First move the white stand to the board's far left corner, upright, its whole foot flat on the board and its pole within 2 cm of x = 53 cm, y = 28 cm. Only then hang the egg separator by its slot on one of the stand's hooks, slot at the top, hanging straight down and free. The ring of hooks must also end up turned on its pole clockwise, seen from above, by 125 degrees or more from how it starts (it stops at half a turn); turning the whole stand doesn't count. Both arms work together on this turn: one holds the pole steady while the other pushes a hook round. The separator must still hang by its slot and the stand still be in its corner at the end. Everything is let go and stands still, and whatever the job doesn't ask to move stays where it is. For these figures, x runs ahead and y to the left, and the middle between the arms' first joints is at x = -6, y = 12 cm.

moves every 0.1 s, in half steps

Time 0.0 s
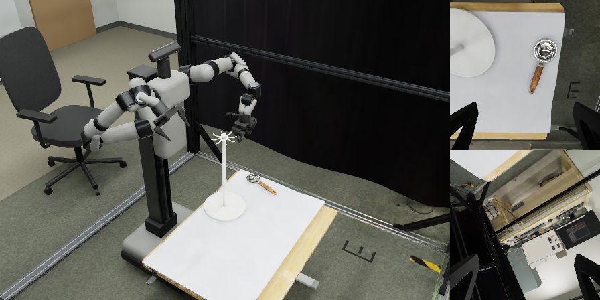C535 R453712585563564457576458550089e355736614 L520775675500600500556500583089e506711758

L503502498e500502500
L512510492496496501500e502506496
L529520485492492498500e503512493
L537532477487490499500e505518489
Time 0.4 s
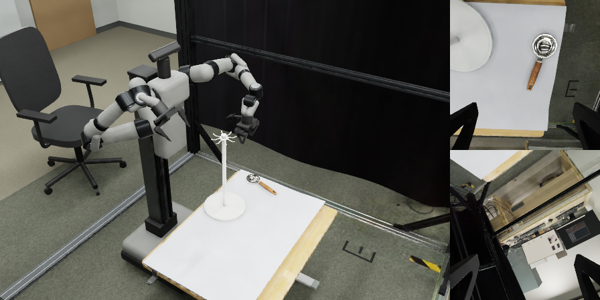C535 R453712585563564457576458550089e355736614 L525778674501600498553501585089e506712757

L544542469486488500500e507524483
L554548465484488499500e510526479
L558556465482490495500e512528475
L557566466484492494500e511528470
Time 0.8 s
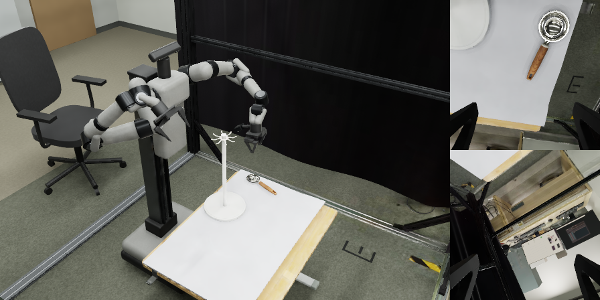C535 R453712585563564457576458550089e355736614 L537790669505599488546508589089e508717753

L552576469487496495500e512530465
L546580471488500494500e514528461
L540580473492506491500e514526457
L530580477494512492500e514524454
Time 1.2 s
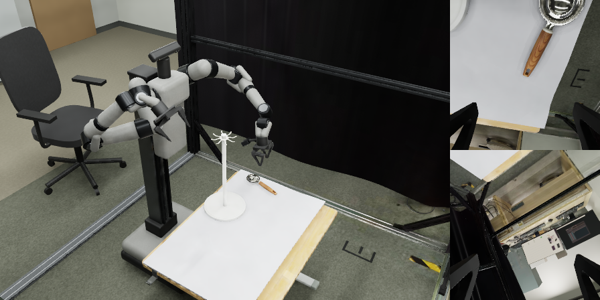C535 R453712585563564457576458550089e355736614 L546808667510598484547510588089e511723745

L522578480496516491500e513520452
L516574484499520491500e511516453
L509566489500524493500e511514453
L507556493503526493500e508510455
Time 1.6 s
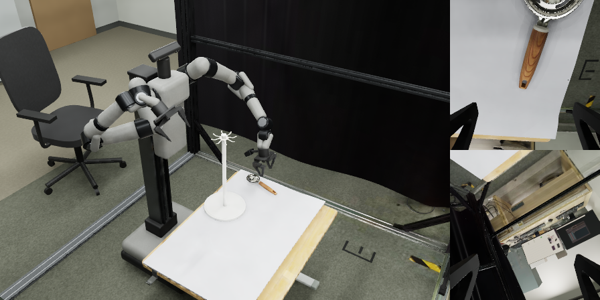C535 R453712585563564457576458550089e355736614 L550824667514598484560505580089e513726737

L504548495503526493500e508508458
L501538494504526495500e507506464
L501528497503522498500e504504468
L499518496502518499500e503500476
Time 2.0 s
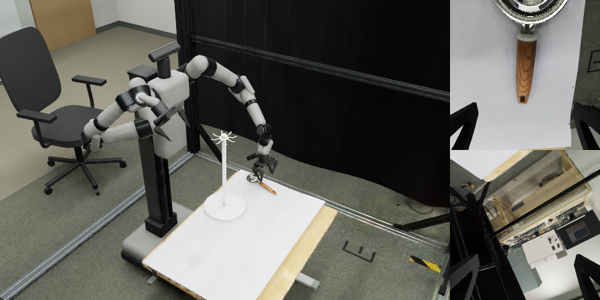C535 R453712585563564457576458550089e355736614 L551832668515598485571500570089e514727730

L498510497502512499500e503500486
L495504493e500500493
L495500493
L495500496
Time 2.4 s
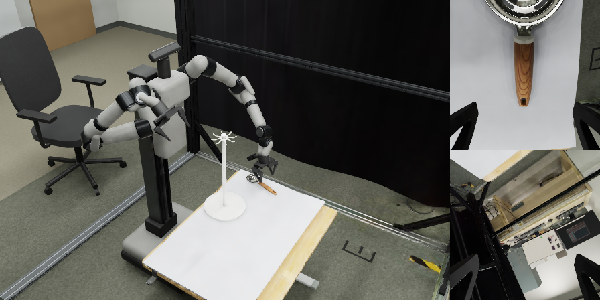C535 R453712585563564457576458550089e355736614 L551833668515598485574499568089e514727729

L495500496
L495500496
L497500495
L498500497
hold
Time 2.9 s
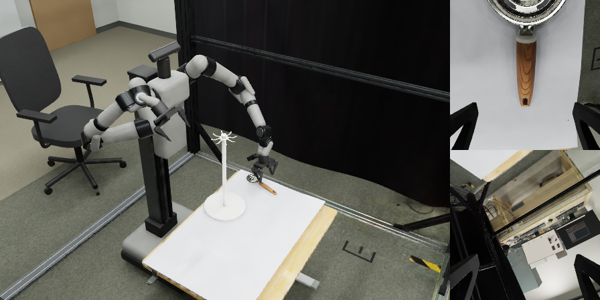C535 R453712585563564457576458550089e355736614 L550833667515598485574499567089e514727729

hold
hold
hold
L502510499500500500461
L505522497500500500461
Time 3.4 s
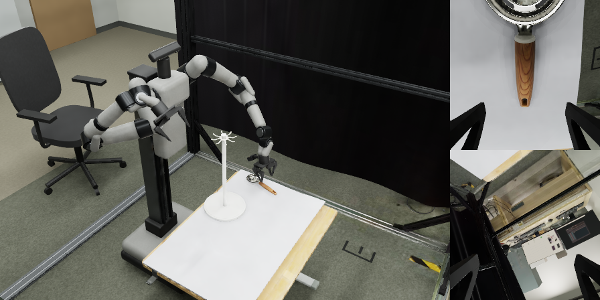C535 R453712585563564457576458550089e355736614 L551834667515598485574499567065e514728728

L504528495500500500476
L498528494
L502522492
L504520492
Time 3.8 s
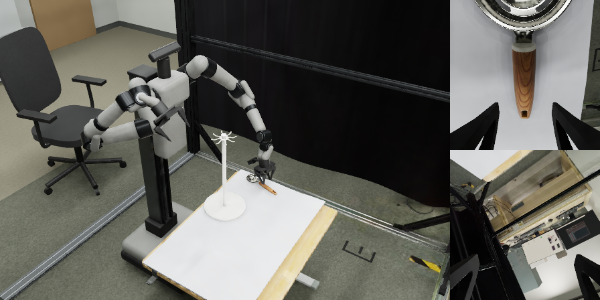C535 R453712585563564457576458550089e355736614 L552839667515598485575499566050e513732725

L503516493
L499514496
L501514494
L504514495
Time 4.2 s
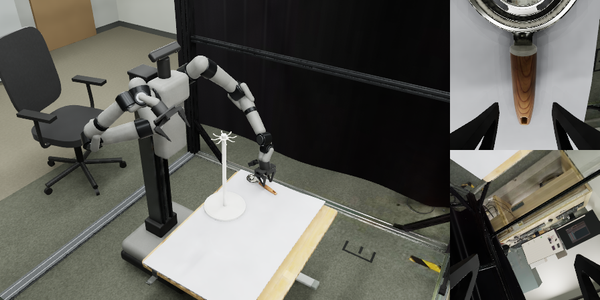C535 R453712585563564457576458550089e355736614 L552842666515598485575499566050e513734723

L501514494
L499512496
L499510496
L502510496
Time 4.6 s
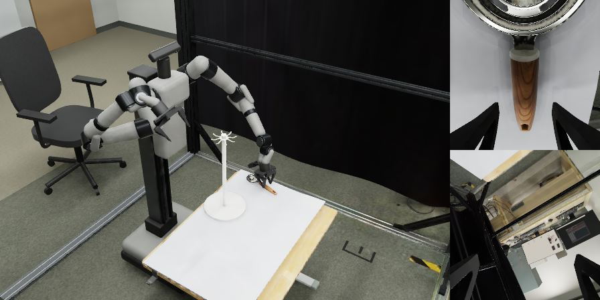C535 R453712585563564457576458550089e355736614 L552844666515598485575499566050e512736721

L502510496
L502510496
L501510497
L501510494
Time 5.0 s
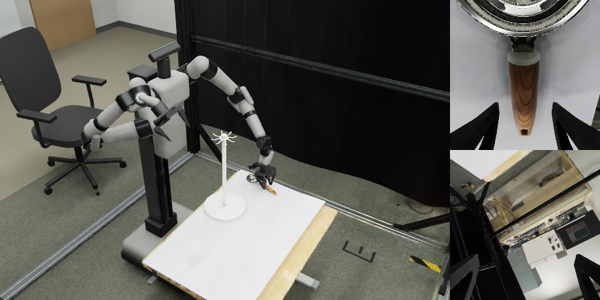C535 R453712585563564457576458550089e355736614 L553846666515598485575499566050e512737720

L501510494
L499510496
L501510497
L502510499
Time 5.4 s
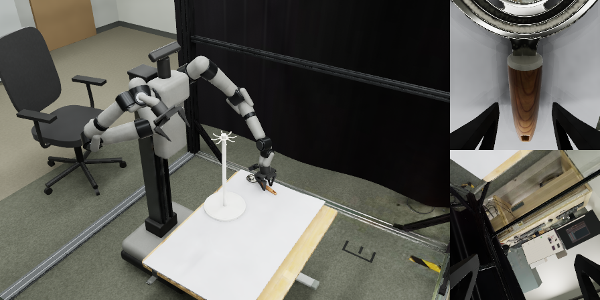C535 R453712585563564457576458550089e355736614 L553848665515598485575499566050e512738718

L501506497
hold
hold
hold
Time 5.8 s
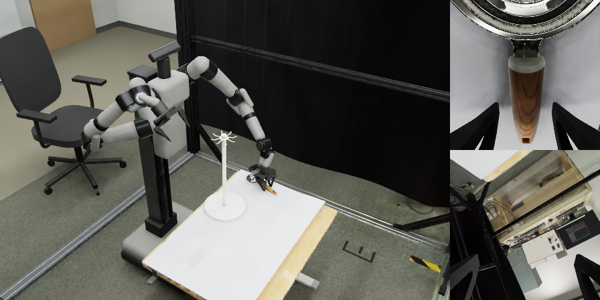C535 R453712585563564457576458550089e355736614 L553849665515598485575499566050e511739717

hold
hold
hold
L500500500500500500460
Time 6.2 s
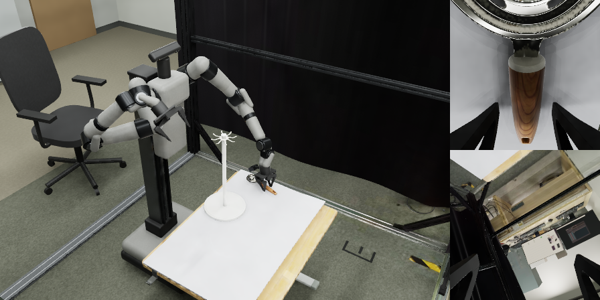C535 R453712585563564457576458550089e355736614 L553849665515598485574499567043e511739718

L500500500500500500460
L500500500500500500465
L500500500500500500477
L500498500500500500477
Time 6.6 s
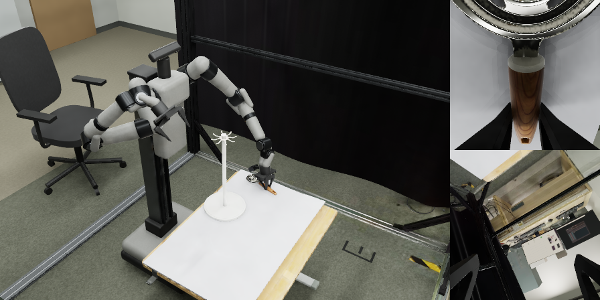C535 R453712585563564457576458550089e355736614 L553849665515598485574499567024e511739718

L500498500500500500477
L500488500
L501476502
L502468503
L507468510
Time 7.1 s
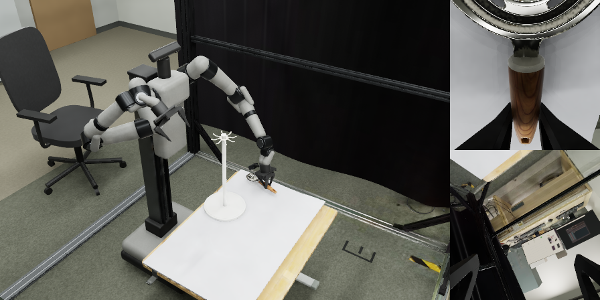C535 R453712585563564457576458550089e355736614 L553844663514597483575501567024e512736720

L505474511
L502488511
L500498510
L498502508
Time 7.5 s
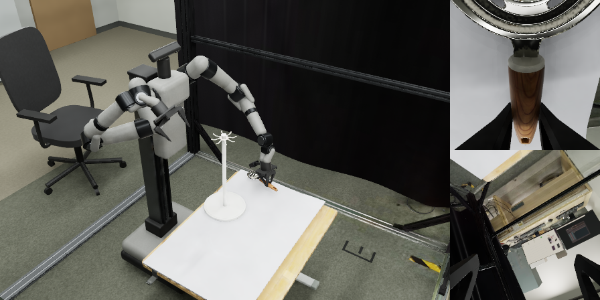C535 R453712585563564457576458550089e355736614 L553842664515597483575501567024e513735721

L498500508
L498500508
L498502508
L501500504
hold
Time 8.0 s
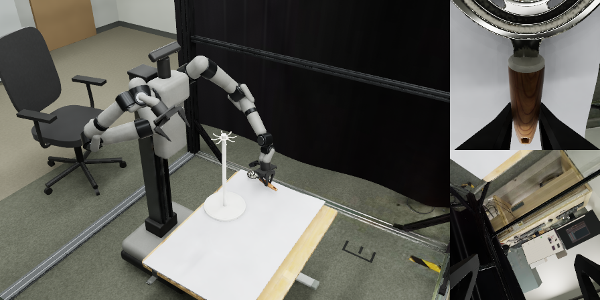C535 R453712585563564457576458550089e355736614 L553842664515598484575500567024e513734721

hold
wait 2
L503498501e500498500
L509496499498502494490e501496502
L521490495496504488490e502490506
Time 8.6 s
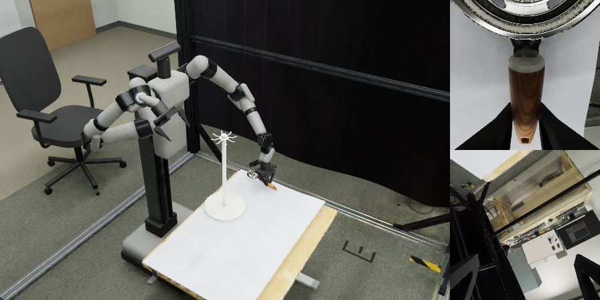C535 R453712585563564457576458550089e355736614 L553841665516597484575498566024e513733722

L534484493492504481490e502486511
L544474489490506475490e503480515
L550466492490508471490e504476517
L553460488487508467490e504472519
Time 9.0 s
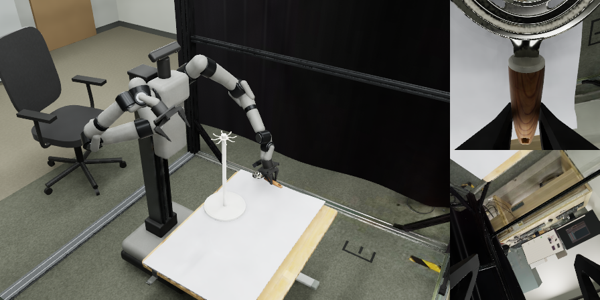C535 R453712585563564457576458550089e355736614 L561837663531592476577490563024e514730725

L551452486483510465490e503470522
L546442485481510465490e503466525
L540434487479510463490e501462526
L535426488477510463490e499460527
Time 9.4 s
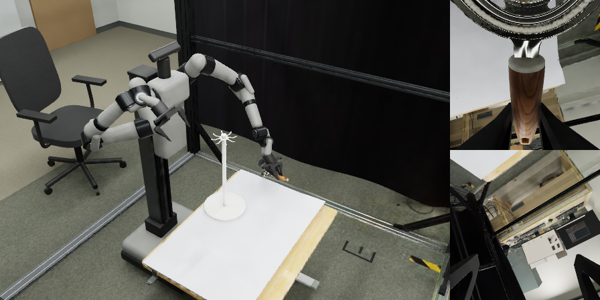C535 R453712585563564457576458550089e355736614 L568825660550578462578480560024e514723730

L525420487473512465490e496460529
L515416490473512468490e494460531
L501412494471510472490e493458532
L491406497467508474490e490456531
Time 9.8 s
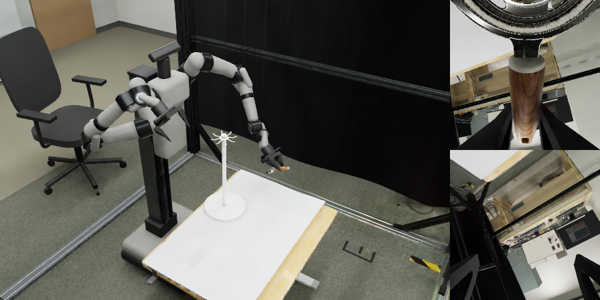C535 R453712585563564457576458550089e355736614 L568809658561556444577476559024e512715736

L485404503467508477490e488456532
L478402508466508479490e486458532
L473402514466506482490e484458530
L466404518465504485490e483462529
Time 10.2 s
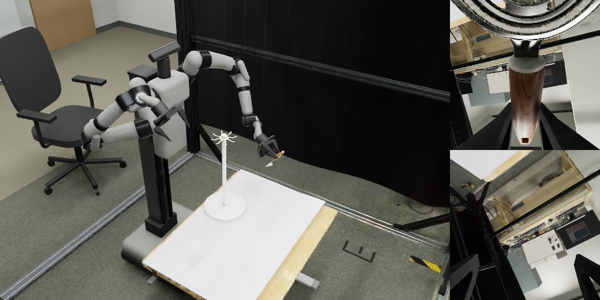C535 R453712585563564457576458550089e355736614 L562791660564533430577480561024e510707742

L466406521468502488490e480464528
L467410523467502491490e482466527
L469414526468500493490e481470522
L469424529471500493490e481474522
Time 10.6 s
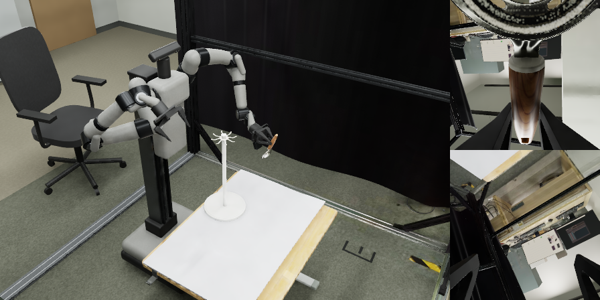C535 R453712585563564457576458550089e355736614 L555774666565514425576491564024e506700747

L471430525474500494490e482476520
L477440523478498496490e484480516
L482450520482498498490e487482514
L485462513486500497490e491488508
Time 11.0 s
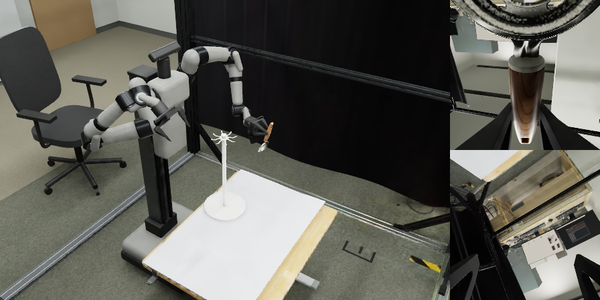C535 R453712585563564457576458550089e355736614 L551764671566502425575498566024e503697750

L490476507492502498490e493494505
L494486502e498498501
L496490498
L495494496
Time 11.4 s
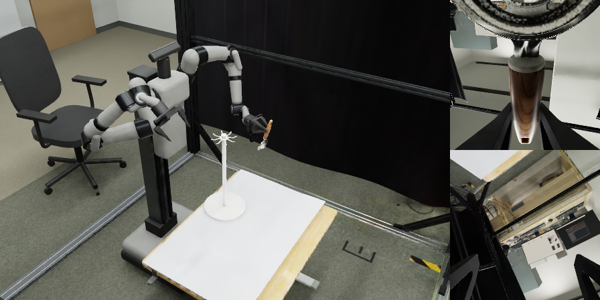C535 R453712585563564457576458550089e355736614 L550762672567501425575499567024e502696751

L497494495
L497496495
L497496495
L498496497
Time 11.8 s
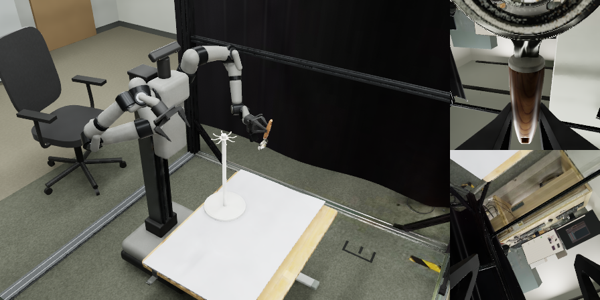C535 R453712585563564457576458550089e355736614 L550762671566500425575500566024e502696751

L496498498
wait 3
R503502501e500500500
R506508501506498498500e501500497
R513516501513494498500e502502496
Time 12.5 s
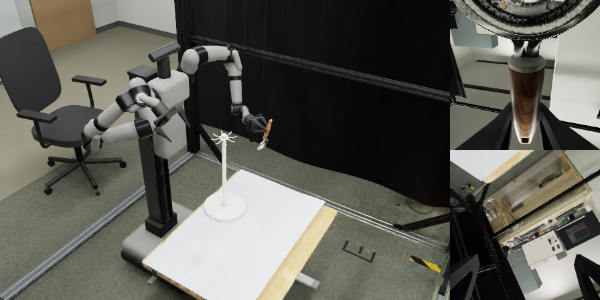C535 R453713585564565459576457549089e355736614 L550761671566500425575500566024e502696751

R519524504519492496500e503502493
R525528505524490496500e503502493
R530532508530488494500e503502491
R534538511534488493500e505504489
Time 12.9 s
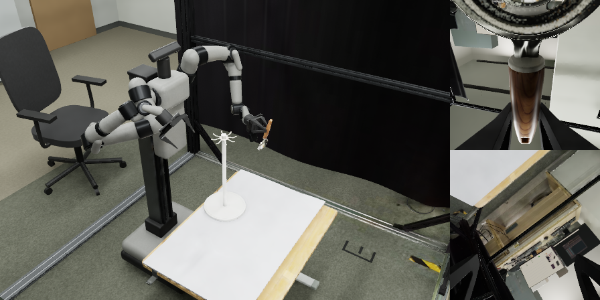C535 R458721586568570477571446545089e356737613 L550761671566500425575500566024e502696751

R536540514539488493500e506506488
R539544517542486490500e506506488
R541544520546486490500e506506488
R539548522549490490500e508508487
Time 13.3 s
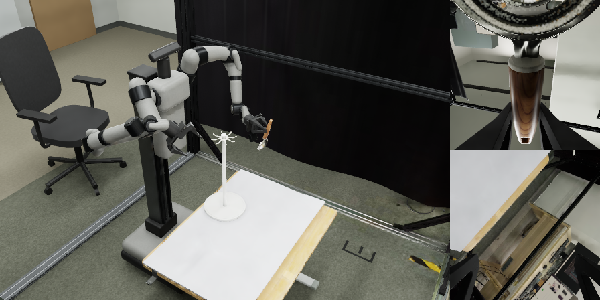C535 R466731590573568506564429531089e357739610 L550761671566500425575500566024e502696751

R539546522554492490500e506508488
R540546526556492490500e508510487
R538548527556496490500e509510489
R535548527558498492500e506510491
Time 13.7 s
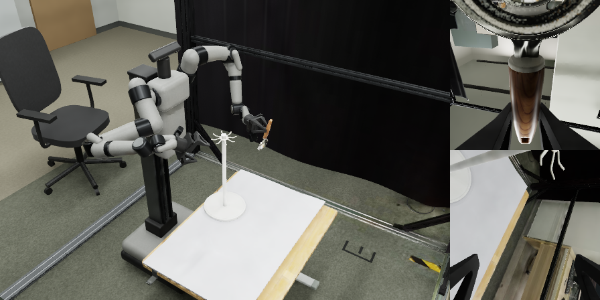C535 R474742596576554535558418501089e359741608 L550761671566500425575500566024e502696751

R532550529559500494500e507510493
R531552527560504495500e507512493
R528550527560506495500e507512495
R525552529559508498500e507510495
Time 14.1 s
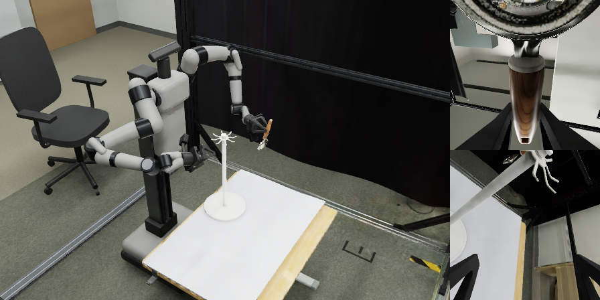C535 R480754603579532553555424464089e360744608 L550761671566500425575500566024e502696751

R522552529557510502500e505510497
R519554528554510504500e506510498
R516556530552512505500e504510499
R512554528549514508500e503508501
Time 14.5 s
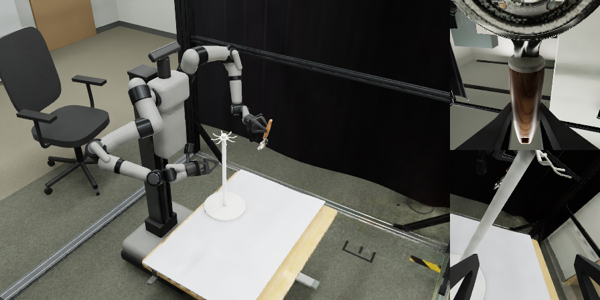C535 R483766610582512555552447433089e361746608 L550761671566500425575500566024e502696751

R507554532547514509500e503506501
R506554533544514511500e503506501
R502554530540512512500e503504501
R500548529535512512500e501504502
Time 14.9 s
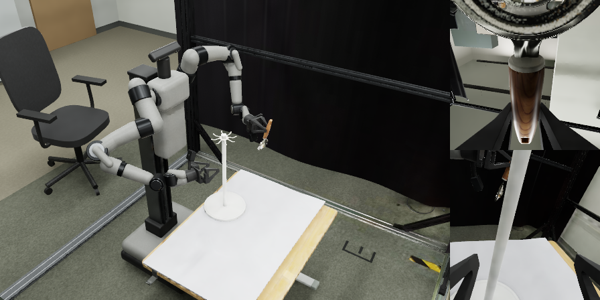C535 R484777618587502550549476416089e361748609 L550761671566500425575500566024e502696751

R499542527531510513500e501502502
R497536527527508511500e501502502
R494530523521508510500e500500500
R495528518517508510500e500500500
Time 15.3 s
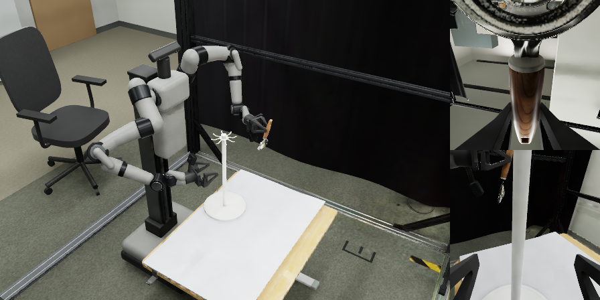C535 R483784624590500545544495411089e361748609 L550761671566500425575500566024e502696751

R497522514513506508500e500500500
R498512508508502504500e500500500
Re500498500
hold
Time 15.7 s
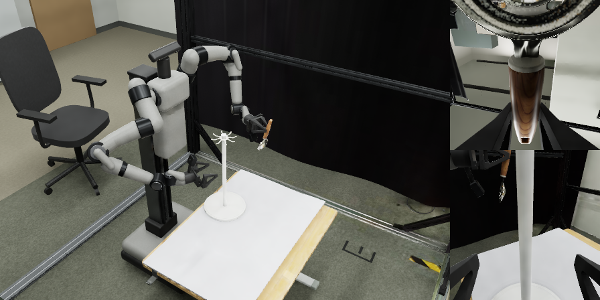C535 R483786626590500543543500410089e361749610 L550761671566500425575500566024e502696751

hold
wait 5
R525500515500500500466
R544500525500500500466
R549490525501502497481e528534512
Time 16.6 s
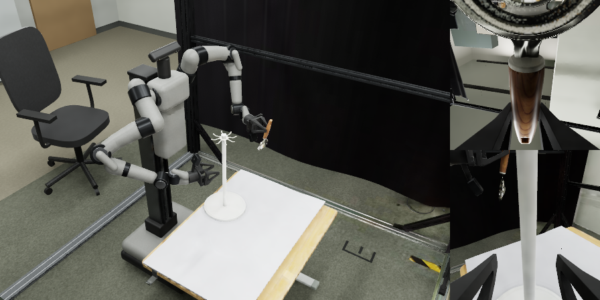C535 R488787630590501543543502410054e363753612 L550761671566500425575500566024e502696751

R530490508e521512495
R525494505
R526498506
R525494512
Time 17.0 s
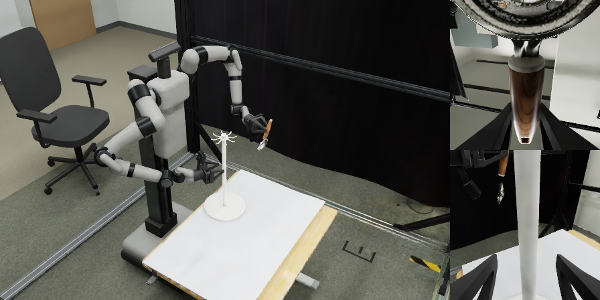C535 R493787632590501543543502410055e367756612 L550761671566500425575500566024e502696751

R522496507
R519498506e515506494
R517498507e516502491
R517496503
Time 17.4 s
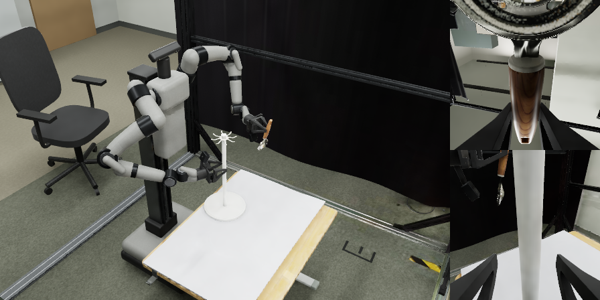C535 R496787633590501544544502410055e369757612 L550761671566500425575500566024e502696751

R515494504
R515498507
R508498504
R504498499e505498494
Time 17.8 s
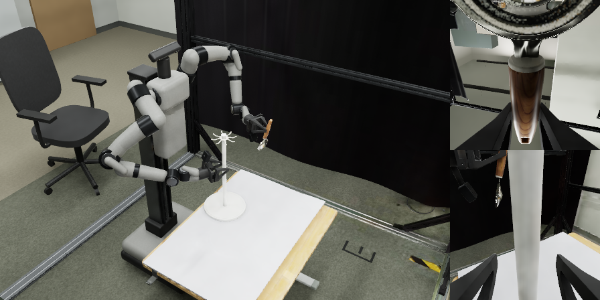C535 R498787634590501543543502410055e371759612 L550761671566500425575500566024e502696751

Re504496492
hold
hold
hold
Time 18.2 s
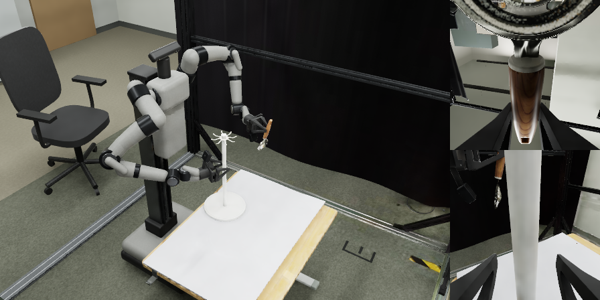C535 R499786634590500543543501410055e371759611 L550761671566500425575500566024e502696751

hold
R498500501500500500460
R498500501500500500460
R499500503499500498461
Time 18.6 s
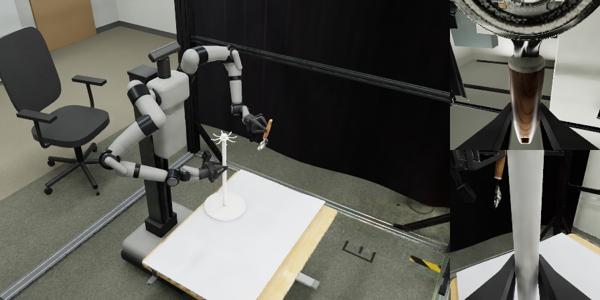C535 R498786634590500543543501410019e371758611 L550761671566500425575500566024e502696751

R501500502500500500481
R500498500500500500483
R501498502500500500483
R501498502500500500483
R500466500
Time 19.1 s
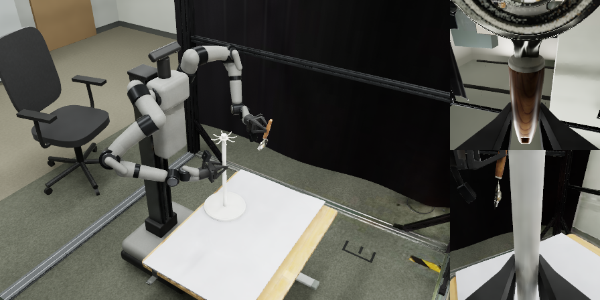C535 R498786634590501543543501410019e371758611 L550761671566500425575500566024e502696751

R500432500
R499442503
R504464499498498494490
R504482499e506494491
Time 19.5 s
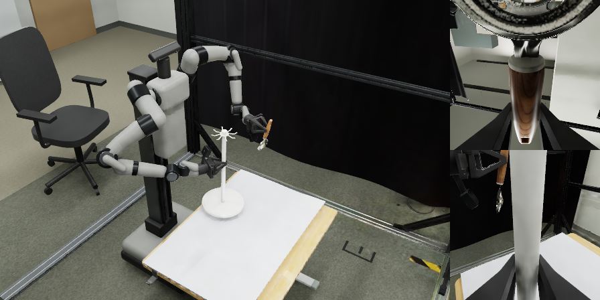C535 R498781634590503543543502410019e370754607 L550761671566500425575500566024e502696751

R504482499
R505480497500500493490
R503482498500500493490
R503486501
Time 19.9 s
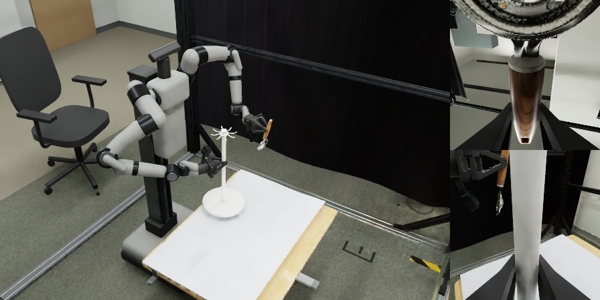C535 R498780634590502543543501410019e370753606 L550761671566500425575500566024e502696751

R503490501
R503490501
R502492499
R502494499
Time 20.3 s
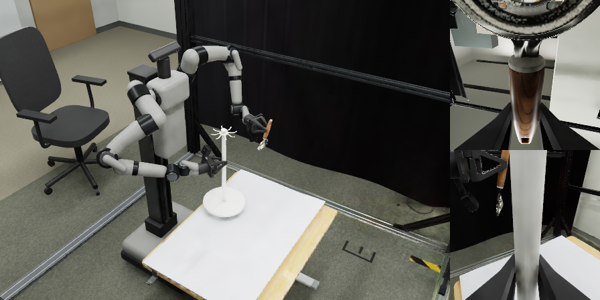C535 R498780634590502543543501410019e371753606 L550761671566500425575500566024e502696751

R502496499
hold
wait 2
R513496501
R524494500
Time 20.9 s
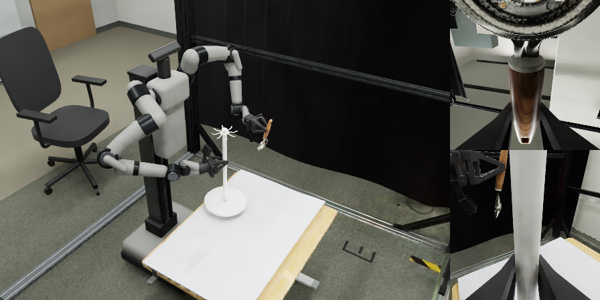C535 R500778633591500542542501409019e372755607 L550761671566500425575500566024e502696751

R548492499
R565498499499502503490e553530500
R558498499e550520495
R560492495497504499490
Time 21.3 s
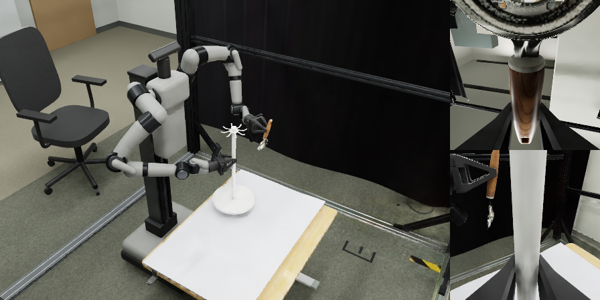C535 R511777634591501542542502409019e381760607 L550761671566500425575500566024e502696751

R569500491498508501490
R571502494500508500490
R570498500500508500490
R574498498498508501490
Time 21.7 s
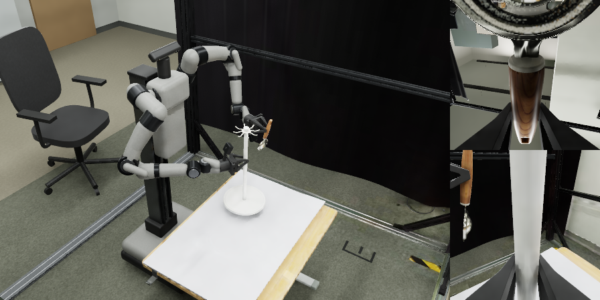C535 R525777633593501537537501407019e392766611 L550761671566500425575500566024e502696751

R571498497500508500490
R572498499500508500490
R573500501500510500490
R572500502500510500490
